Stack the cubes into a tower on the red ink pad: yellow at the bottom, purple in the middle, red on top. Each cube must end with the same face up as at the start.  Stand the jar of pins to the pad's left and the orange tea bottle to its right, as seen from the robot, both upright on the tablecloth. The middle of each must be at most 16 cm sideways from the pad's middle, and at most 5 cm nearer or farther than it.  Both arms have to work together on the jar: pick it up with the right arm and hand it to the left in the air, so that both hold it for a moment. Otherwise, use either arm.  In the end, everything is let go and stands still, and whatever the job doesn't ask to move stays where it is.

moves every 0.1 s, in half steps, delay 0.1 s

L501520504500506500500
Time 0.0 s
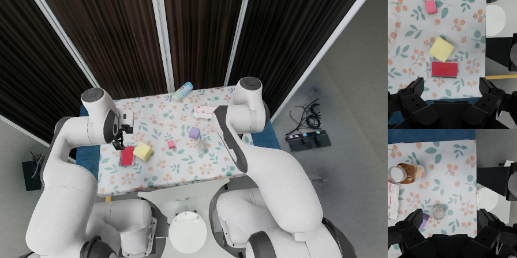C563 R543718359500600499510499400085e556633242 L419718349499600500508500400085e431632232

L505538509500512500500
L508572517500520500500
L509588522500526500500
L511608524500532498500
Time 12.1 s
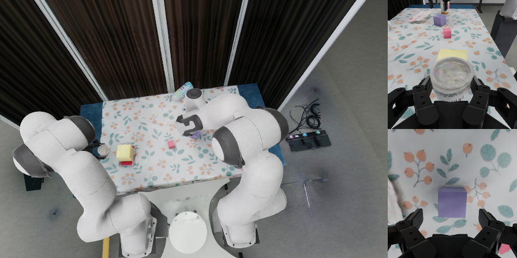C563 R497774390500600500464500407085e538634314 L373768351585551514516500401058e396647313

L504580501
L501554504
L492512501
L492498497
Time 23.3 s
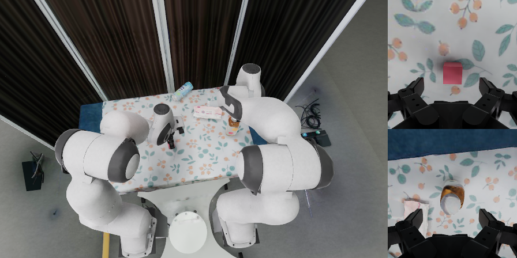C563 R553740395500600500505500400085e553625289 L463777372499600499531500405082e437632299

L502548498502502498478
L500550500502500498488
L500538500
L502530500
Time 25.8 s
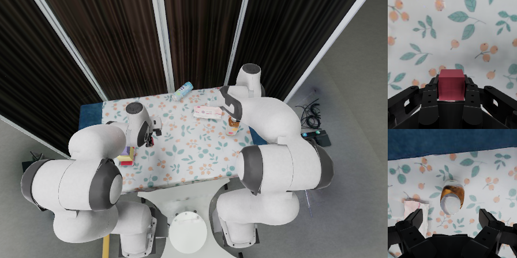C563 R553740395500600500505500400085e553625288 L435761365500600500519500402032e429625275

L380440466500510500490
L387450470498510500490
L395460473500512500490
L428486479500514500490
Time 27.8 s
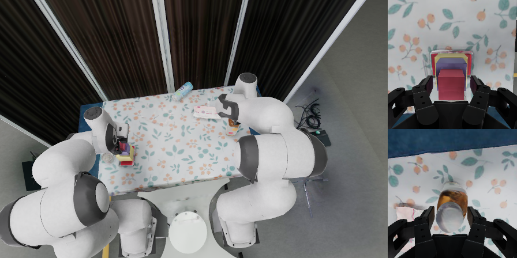C563 R554753395501600500505500400041e553626296 L402756356500600500504500400067e424625262

R500500502500500500460
R500500502500500500461
R500500502500500500461
R494482499500500500461 L496480499
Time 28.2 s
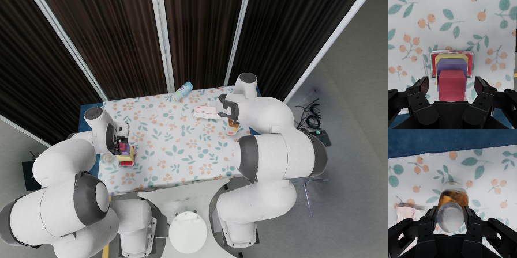C563 R554753395501600500505500400039e553626296 L402756356500600500504500400071e424625262

R490462499 L490460499
R461442490 L463438493500500500514
R438436483 L440432485498500500514
R399454469 L408440481498500500511
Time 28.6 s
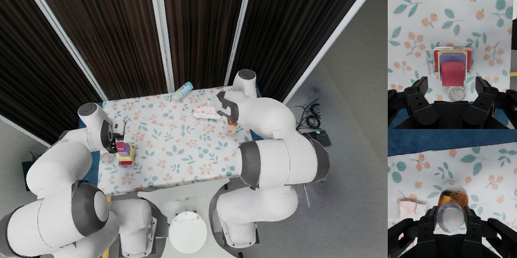C563 R549746394501600500505500400039e552626291 L398747355500600501504501400078e425625257

R384470465 L398448481
R372482461 L402464482
R370486463 L415474484
R372490463 L443486492
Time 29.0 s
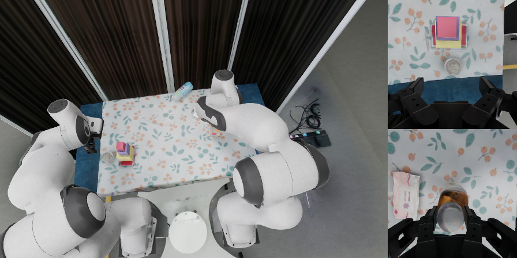C563 R521740386501600500505500400039e550625284 L376737352500600501504501400085e424625253

R372492463 L456490494
R370492465 L480496495
R369492467 L493498495
R369494467
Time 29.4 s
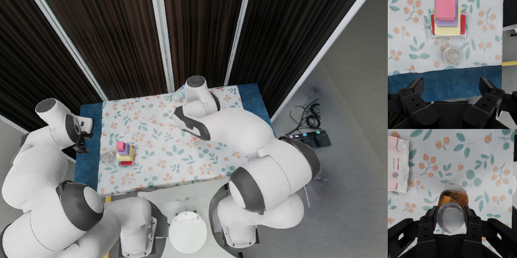C563 R494740378501600500505500400039e546625285 L371736351500600500504500400085e423625255

R370492465
R368492465
R367492467
R371494469
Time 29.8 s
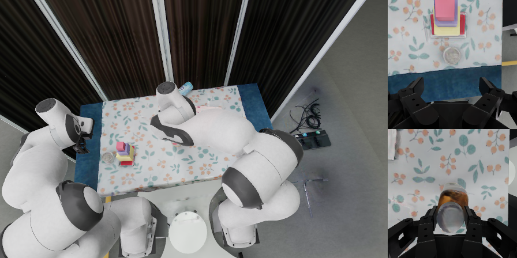C563 R466739369501600500505500400039e539627290 L371736351500600500504500400085e423625255

R371492469
R377494468
R381498471
R404504478
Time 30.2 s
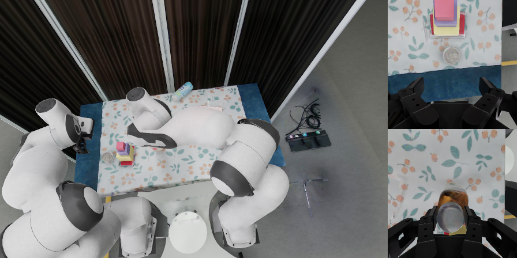C563 R443739363501600500505500400039e532630298 L371736351500600500504500400085e423625254

R419508484
R451512491
R469516493
R490508499
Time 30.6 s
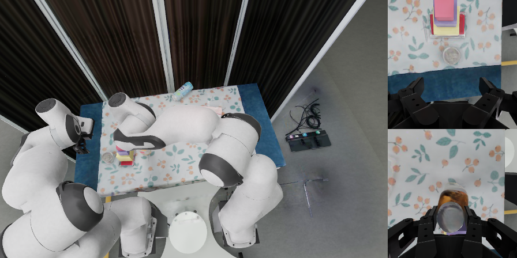C563 R429742359501600500505500400039e525634304 L371736351500600500504500400085e423625254

R496498501
R498490502
R500492502
R500494500
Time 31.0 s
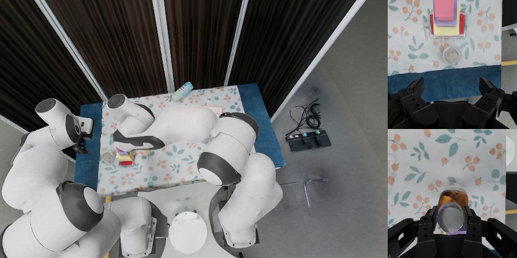C563 R428743359501600500505500400039e524634305 L371736351500600500504500400085e423625254

R500494500
hold
hold
hold
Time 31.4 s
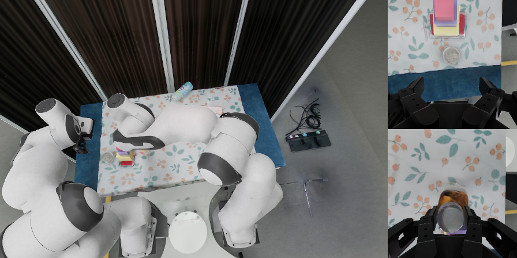C563 R428743359501600500505500400039e523635305 L371736351500600500504500400085e423625254

hold
R500518500
R500536500
R498550502
R497546504
R497528504
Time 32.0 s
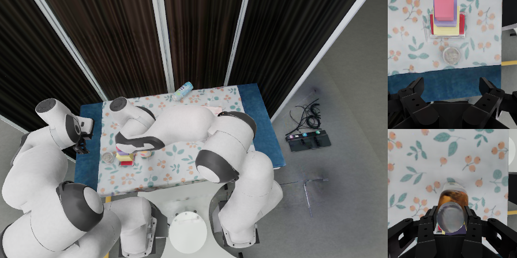C563 R428750359501600499505499400039e522636307 L371736351500600500504500400085e423625254

R500516502
R500508502502500500536
R500504502502500500536
R500502502500500500536
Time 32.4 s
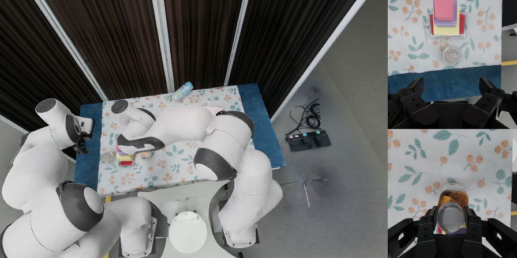C563 R428752359501600500505500400043e521637308 L371736351500600500504500400085e423625254

R502504500500500500528
R502508498500500500519
R500508498500500500509
R500506498
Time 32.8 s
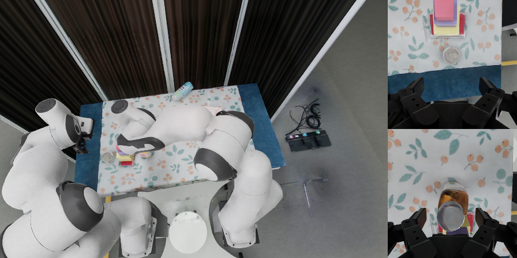C563 R428752359501600500505500400075e521637308 L371736351500600500504500400085e423625254

hold
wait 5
R500476500
R500452500
R502418498
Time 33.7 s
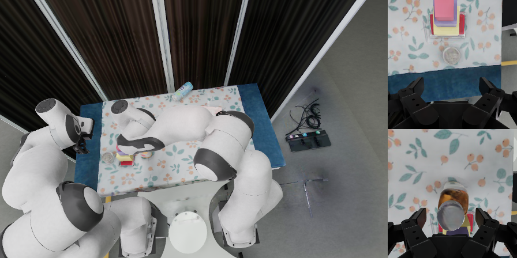C563 R428751360501600501505501400075e522636307 L371736351500600500504500400085e423625254

R505406495
R505426497
R502450498
R500482498
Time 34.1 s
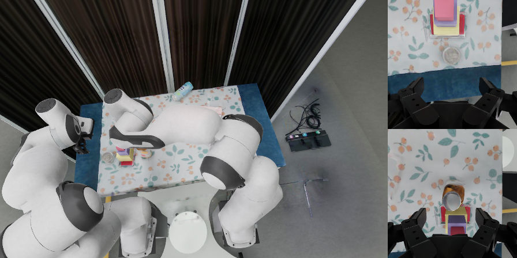C563 R428734360501600501505501400075e526633302 L371736351500600500504500400085e423625254

R501494496
R503500496
R503500496
hold
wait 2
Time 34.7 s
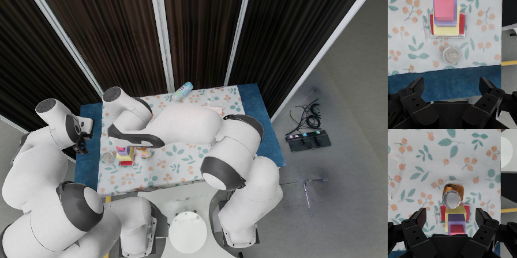C563 R428733360501600500505500400075e526633302 L371736351500600500504500400085e423625254

hold
hold
hold
hold
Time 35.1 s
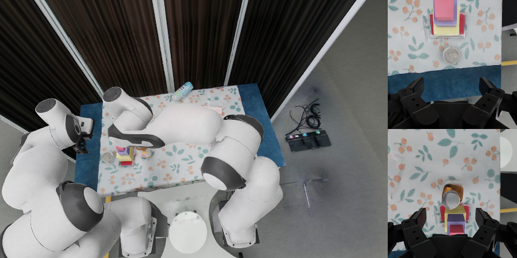C563 R428733359501600500505500400075e526632302 L371736351500600500504500400085e423625254

hold
hold
hold
hold
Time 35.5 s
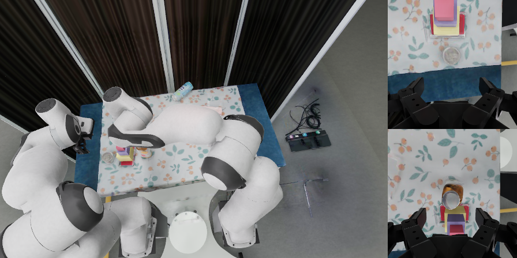C563 R428733359501600500505500400075e526632302 L371736351500600500504500400085e423625254

hold
hold
hold
hold
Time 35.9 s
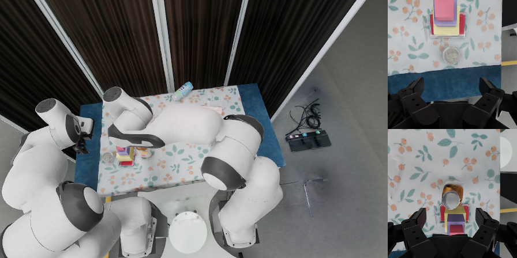C563 R428733359501600500505500400075e526632302 L371736351500600500504500400085e423625254

done
